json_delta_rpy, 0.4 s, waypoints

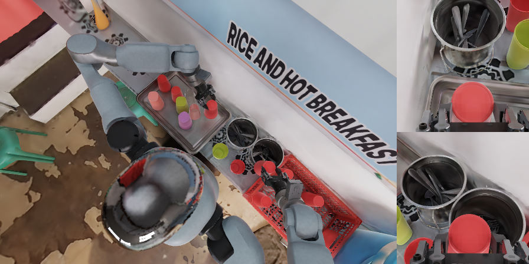R 303 -218 267, 42 40 -82, 67 -74 -2, 52. L 357 161 214, 5 -48 -87, -100 -10 0, 51. Camera 67 -34 1142, 16 16 -98, 69 -73 -1

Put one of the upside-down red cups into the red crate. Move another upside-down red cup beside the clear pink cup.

{"right": {"position": {"x": 15.2, "y": -140.6, "z": 0.7}, "rotation": {"roll": -0.8, "pitch": -0.3, "yaw": -19.1}, "grip": 0.48}, "left": {"position": {"x": 7.0, "y": -4.4, "z": -77.5}, "rotation": {"roll": 1.0, "pitch": -0.2, "yaw": 0.1}, "grip": 0.48}}
